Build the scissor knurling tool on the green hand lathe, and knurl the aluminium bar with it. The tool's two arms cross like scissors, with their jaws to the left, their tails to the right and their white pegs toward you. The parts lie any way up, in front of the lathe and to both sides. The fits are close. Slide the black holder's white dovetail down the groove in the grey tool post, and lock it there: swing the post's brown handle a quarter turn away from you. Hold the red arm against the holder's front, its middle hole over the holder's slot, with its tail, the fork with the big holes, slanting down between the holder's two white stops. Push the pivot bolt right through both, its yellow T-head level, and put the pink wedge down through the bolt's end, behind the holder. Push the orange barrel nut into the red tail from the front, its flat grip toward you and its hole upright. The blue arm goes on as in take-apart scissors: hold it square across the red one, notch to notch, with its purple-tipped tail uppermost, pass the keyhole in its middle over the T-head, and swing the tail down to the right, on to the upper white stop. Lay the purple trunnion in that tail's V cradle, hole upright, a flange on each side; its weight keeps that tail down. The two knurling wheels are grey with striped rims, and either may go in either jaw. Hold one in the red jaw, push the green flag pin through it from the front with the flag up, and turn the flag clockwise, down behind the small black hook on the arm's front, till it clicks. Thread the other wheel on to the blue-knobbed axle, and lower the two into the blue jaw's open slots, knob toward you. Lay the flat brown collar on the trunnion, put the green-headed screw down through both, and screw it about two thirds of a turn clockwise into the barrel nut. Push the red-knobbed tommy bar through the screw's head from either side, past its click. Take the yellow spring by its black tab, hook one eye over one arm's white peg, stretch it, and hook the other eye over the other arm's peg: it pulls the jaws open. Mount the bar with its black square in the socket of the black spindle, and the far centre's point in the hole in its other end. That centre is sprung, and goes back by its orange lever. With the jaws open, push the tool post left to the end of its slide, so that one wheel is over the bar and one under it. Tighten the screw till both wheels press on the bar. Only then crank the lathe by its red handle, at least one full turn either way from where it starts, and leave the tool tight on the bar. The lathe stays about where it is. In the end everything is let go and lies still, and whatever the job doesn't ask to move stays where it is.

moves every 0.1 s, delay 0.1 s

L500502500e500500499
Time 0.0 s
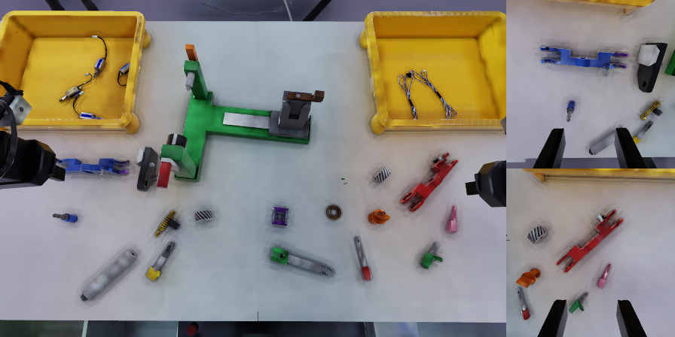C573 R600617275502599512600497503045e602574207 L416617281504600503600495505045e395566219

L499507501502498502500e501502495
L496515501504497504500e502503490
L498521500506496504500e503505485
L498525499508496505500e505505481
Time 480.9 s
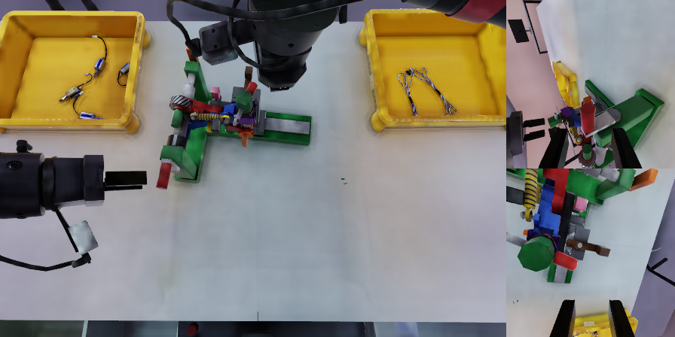C573 R509599323494596526484473595029e571536280 L460613278586548516451587506039e384549217

R475496471482485492500e460496505
R475493470483485494500e462495503
R482494479489489497500e475496501
R492497492496496499500e490498500
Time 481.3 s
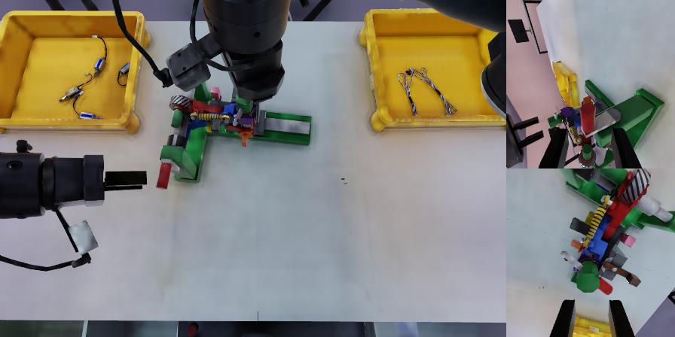C573 R501598311501600502462498593029e558535281 L460613278586548516451587506039e384549217

R499498499
hold
hold
hold
R500502501500500500511
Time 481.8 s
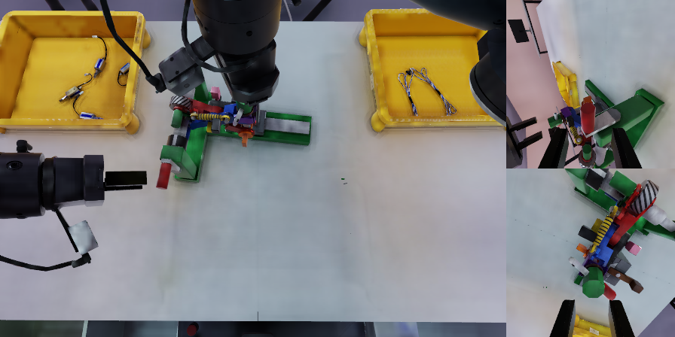C573 R499597310502600500460501592029e556535281 L460613278586548516451587506039e384549217

R500505501500501500511
R500506501500501500505
R500507500
R500507500e500495501
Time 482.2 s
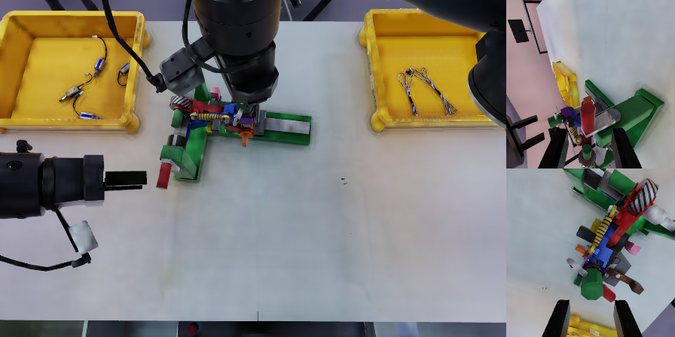C573 R499599310501600500461500592039e556535281 L460613278586548516451587506039e384549217

R500506500e500494501
R501502502
R500503501
R500504501
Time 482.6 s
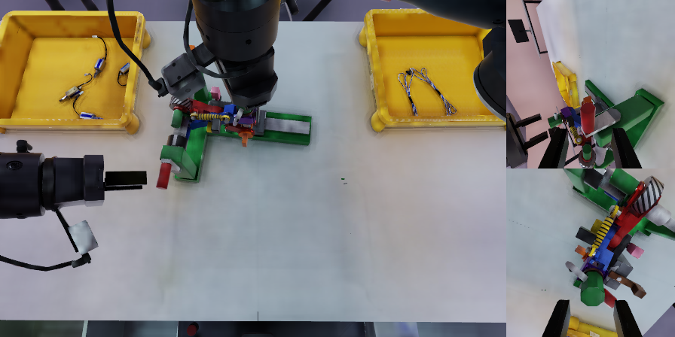C573 R499601310501600500461501592039e556534282 L460613278586548516451587506039e384549217

R500505500
R501505500
R501504500
R500504500
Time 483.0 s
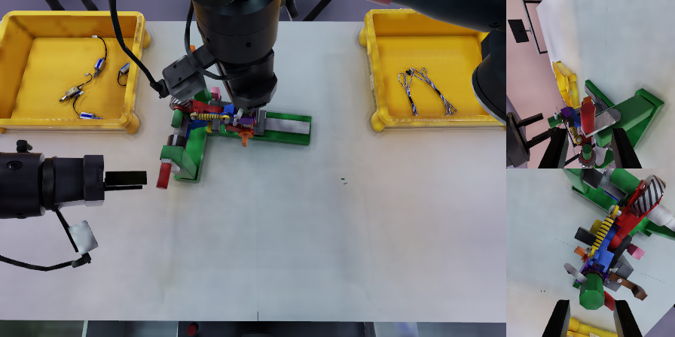C573 R499602310501600500461501592039e556534282 L460613278586548516451587506039e384549217

R500504500
R501504500e500496501
R501504500e500496501
R501502502
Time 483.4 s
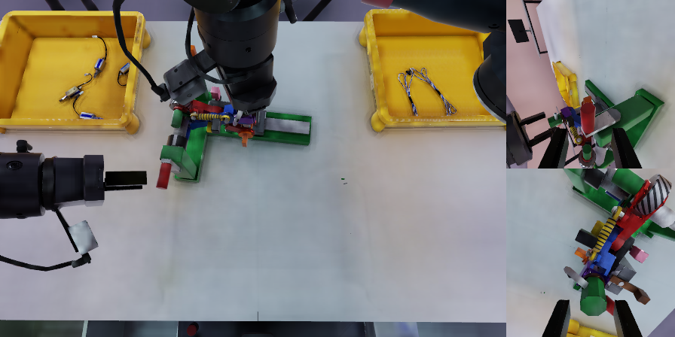C573 R499603310501600500461501592039e556534282 L460613278586548516451587506039e384549217

R500503501
R500503500
R500503500
R500504500
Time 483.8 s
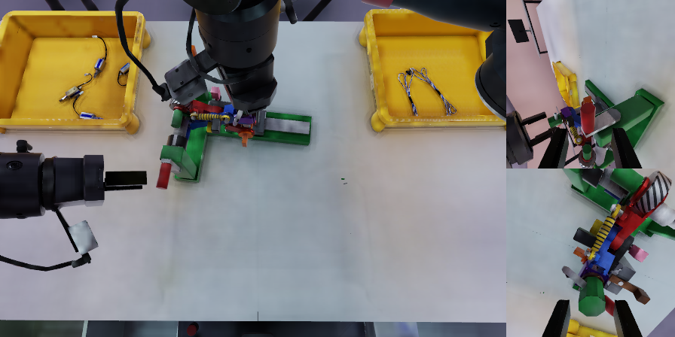C573 R499604310501600500461501592039e556534282 L460613278586548516451587506039e384549217

R500504500
R501503500
hold
hold
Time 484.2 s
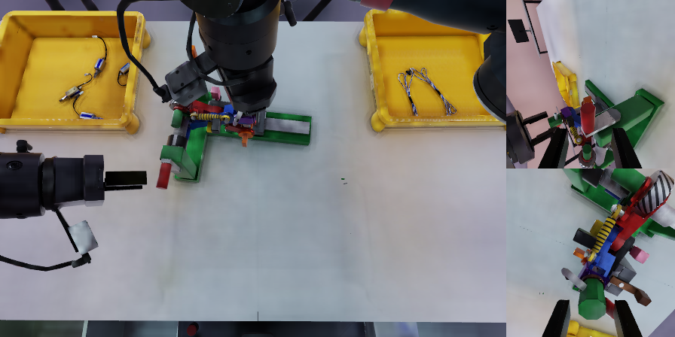C573 R499604310501600500461501592039e556534282 L460613278586548516451587506039e384549217

hold
R500501500500500500460
R500501500500500500460
R500501500500500500475
R500500500500500500475
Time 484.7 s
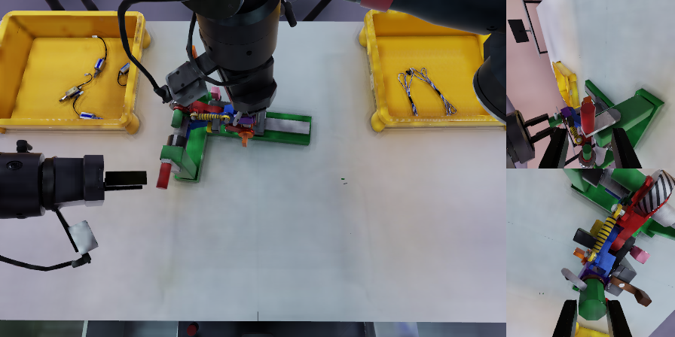C573 R499605310501600500461501592026e556535281 L460613278586548516451587506039e384549217

R500500500500500500475
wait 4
R500500500501522500490
R500500500501543500490
R500500500501547500490
R500500500501547500490
R500500500501547500490
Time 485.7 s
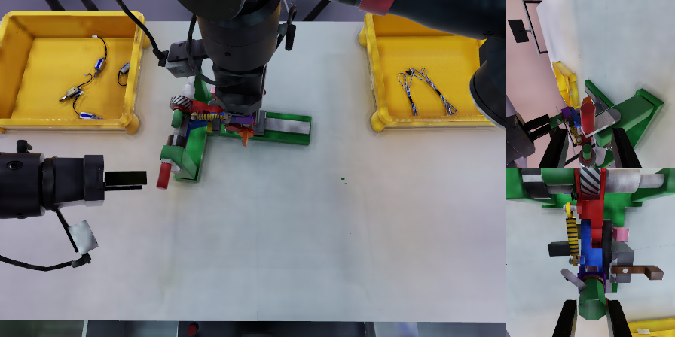C573 R499605310502600500522499598026e556536281 L460613278586548516451587506039e384549217

R500500500500547500490
R499499500499547501490
R500499500500548501490
R500499500501547500490
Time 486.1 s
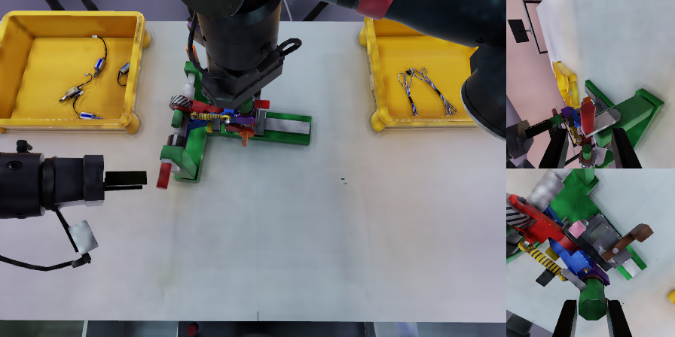C573 R499605310501600499582500557026e556537281 L460613278586548516451587506039e384549217

R499499500500547500490
R499499500500547500490
R500500500500547500490e500498501
R500500500501547499490e500497501
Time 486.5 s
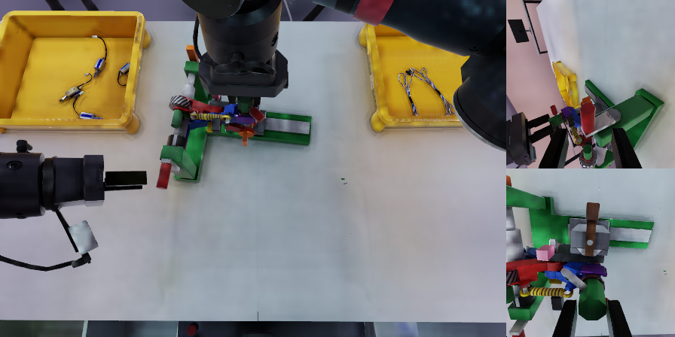C573 R499605310501600499599499486026e556539280 L460613278586548516451587506039e384549217

R500498501501547499490
R500498500500547500490
R500499500500548500490
R500500500500547499490
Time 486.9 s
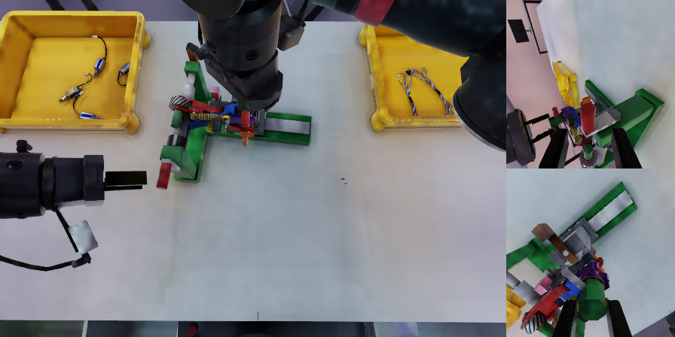C573 R499605310500600499563499422026e556539280 L460613278586548516451587506039e384549217

R500500500500547500490
R500499500500548500490e501498501
R500499500500547499490e500497501
R500498500501547499490
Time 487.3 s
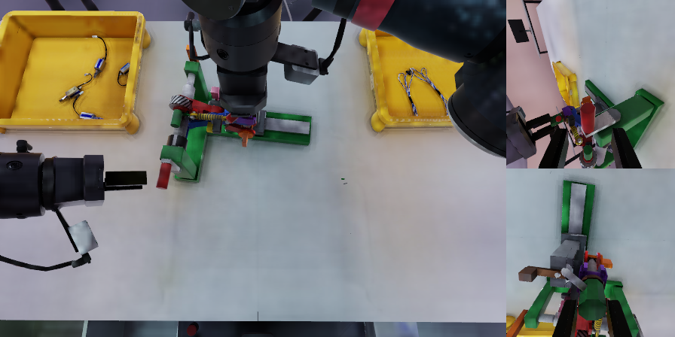C573 R499605310500600499484499401026e555541280 L460613278586548516451587506039e384549217

R500499500501547500490
R500500499500547500490
R500499499500547500490
R499499499500547500490e500498501
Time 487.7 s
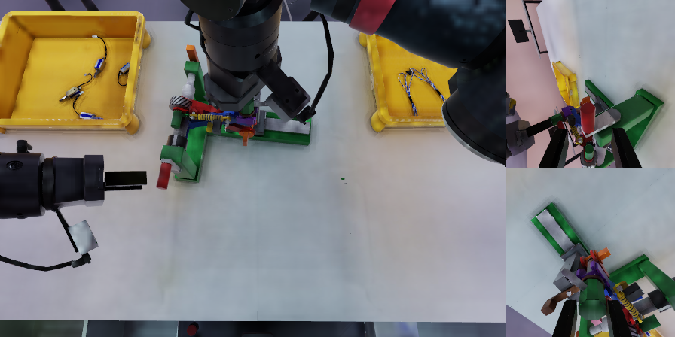C573 R499605310500600500421500439026e555542279 L460613278586548516451587506039e384549217

R499500499500547500490e500498501
R500498501500525500490
R499498500500504500490
hold
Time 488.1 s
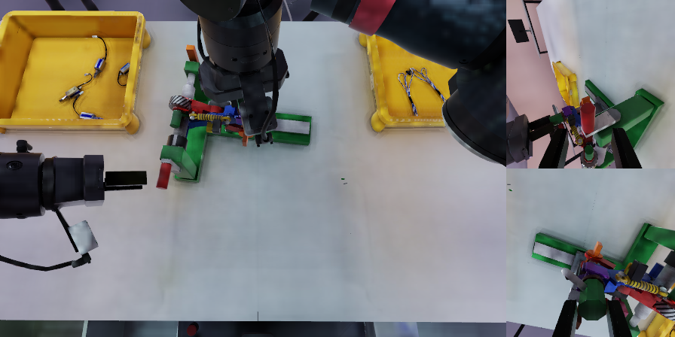C573 R499606310500600500403500475026e555542279 L460613278586548516451587506039e384549217

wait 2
R499499500500500500514
R499499500500500500514
R499499500500500500511
hold
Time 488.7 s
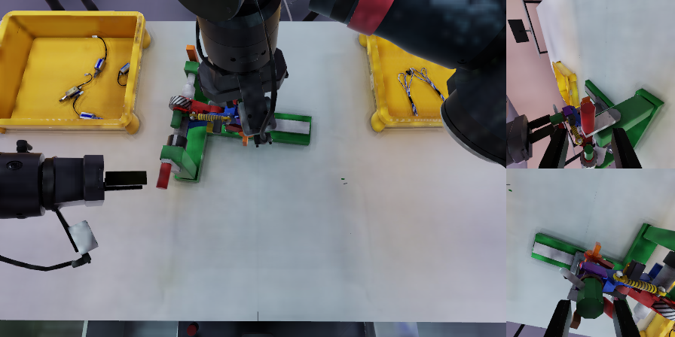C573 R499605310500600500403500475038e555542279 L460613278586548516451587506039e384549217

hold
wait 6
R500500500500480500500
R500500500500459500500
R501500501500455500500
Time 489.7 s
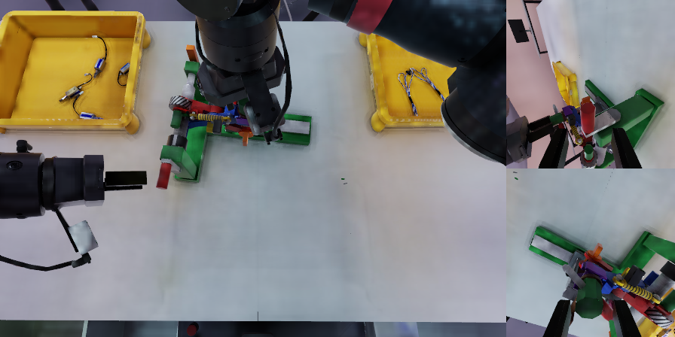C573 R499605310501600499411500454038e555541280 L460613278586548516451587506039e384549217

R501500501500455500500
R501500501500455501500
R501500501500455500500
R501500501501455500500
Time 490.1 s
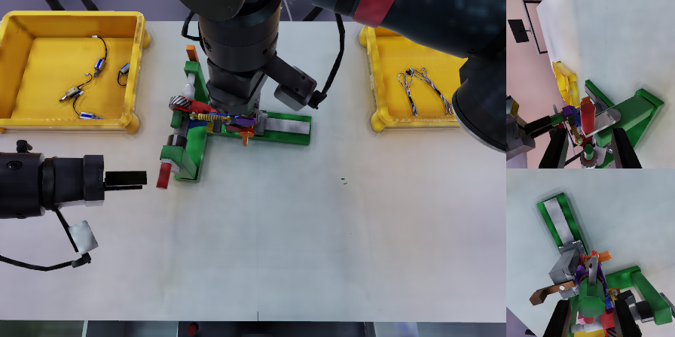C573 R499605310501600499472499404038e556539280 L460613278586548516451587506039e384549217

R500500501500455500500
R501500501500454500500
R500500501500455500500
R501500500500455500500
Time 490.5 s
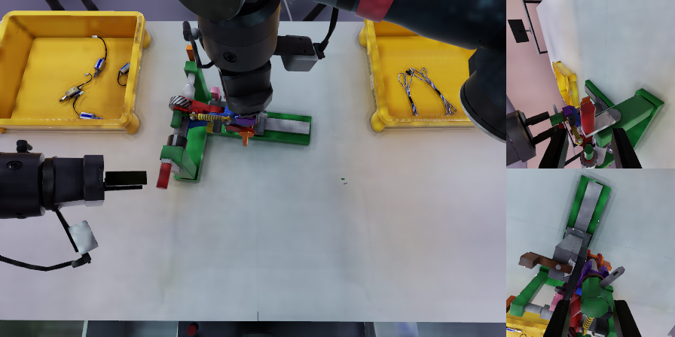C573 R499605310501600499533499406038e556537281 L460613278586548516451587506039e384549217

R501500501500455500500
R501500501500455500500
R500500501500455501500
R501500501500455501500
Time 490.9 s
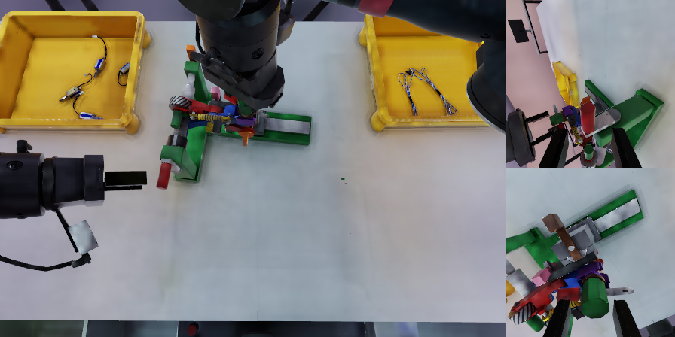C573 R499605310500600499591500458038e556536281 L460613278586548516451587506039e384549217

R501500500500455500500
R500500500500455500500
R500500501501455500500
R501500501501455500500
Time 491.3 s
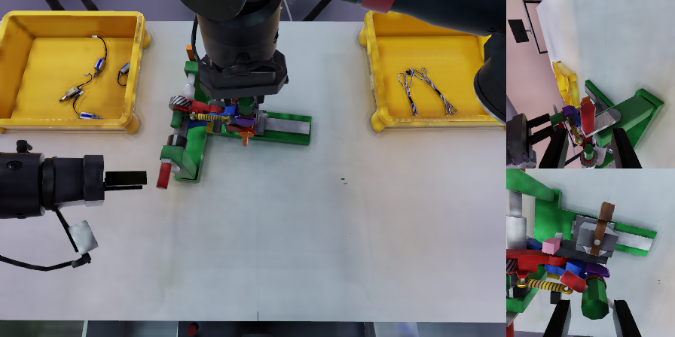C573 R499605310500600499598500519038e556534281 L460613278586548516451587506039e384549217

R501500500500454500500
R500500500500454500500
R500501501500455500500
R501501501500476500500
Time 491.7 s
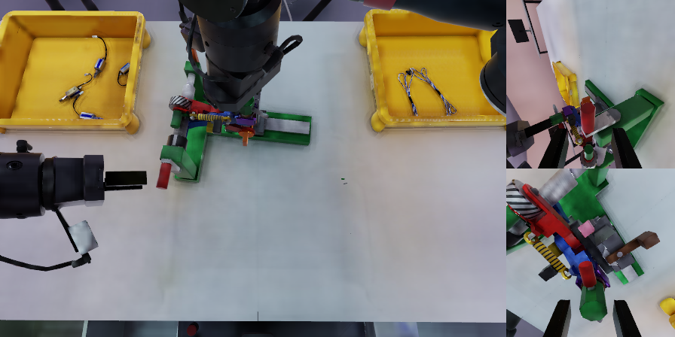C573 R499605310500600500554500584038e556533282 L460613278586548516451587506039e384549217

R501500501500496500500
hold
hold
R500500500500500500462
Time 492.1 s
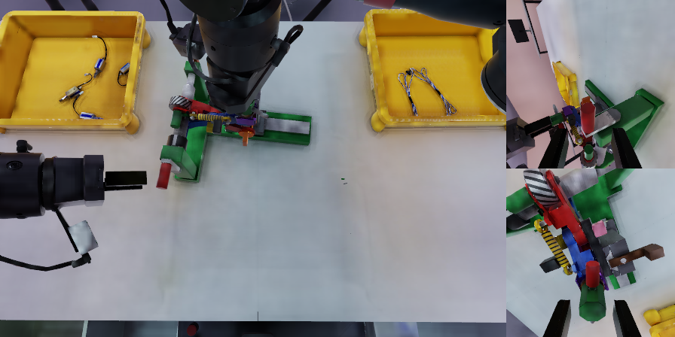C573 R499605310500600500551500586038e556533282 L460613278586548516451587506039e384549217

R500500500500500500462
R500500500500500500475
R500500500500500500475
R500500500500500500475
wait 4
R500500500500519500490
R500500500500538500490
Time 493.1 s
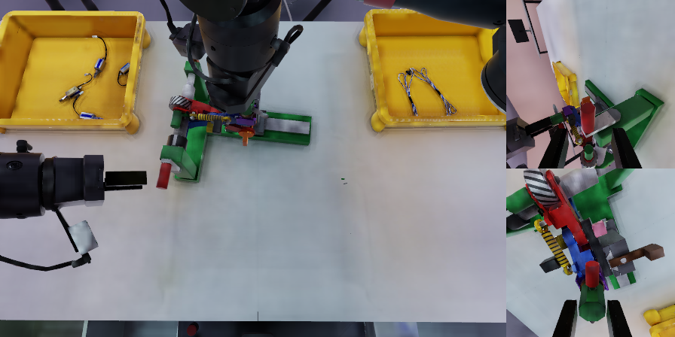C573 R499605310500600500557500582026e556533282 L460613278586548516451587506039e384549217

R500501500500543500490
R500501500500543500490
R500501500500542500490
R500501499500542500490
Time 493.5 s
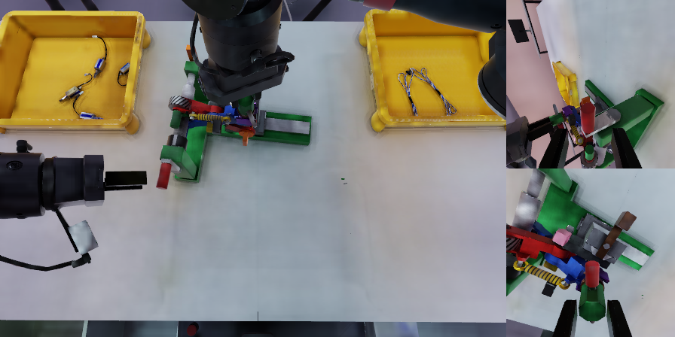C573 R499605310500600500595500531026e556534282 L460613278586548516451587506039e384549217

R500500499500542500490
R499500499500542500490
R499501499500534500490
R499501499500525500490
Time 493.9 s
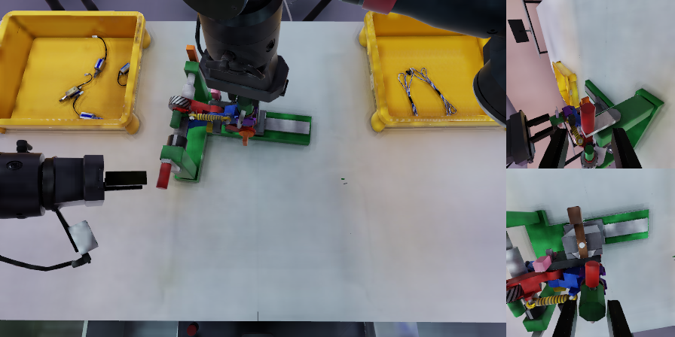C573 R499605311500600500593500463026e556535281 L460613278586548516451587506039e384549217

R499501499500522500490
R499500499500522501490
R499500499499522502490
R498500499499521501490
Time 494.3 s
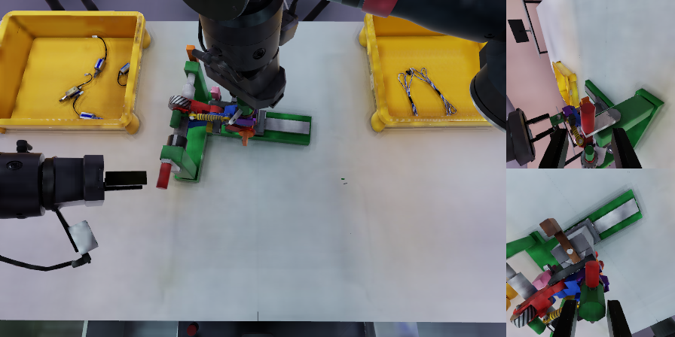C573 R500605310500600500577500436026e556536281 L460613278586548516451587506039e384549217

R498500499500521499490
R499500499501521499490
R500500500500500500490
R500500500500500500490
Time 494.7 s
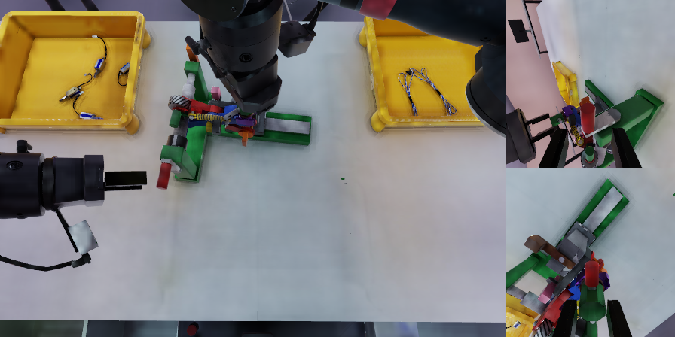C573 R500605310501600500561499421026e556537281 L460613278586548516451587506039e384549217

R500500499500507500490
hold
hold
hold
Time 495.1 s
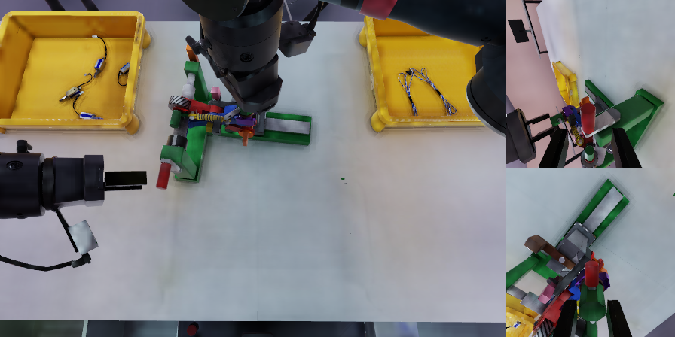C573 R500605310501600500556499417026e556537281 L460613278586548516451587506039e384549217

R499500500500500500516
R499500500500500500516
R500500500500500500513
hold
hold
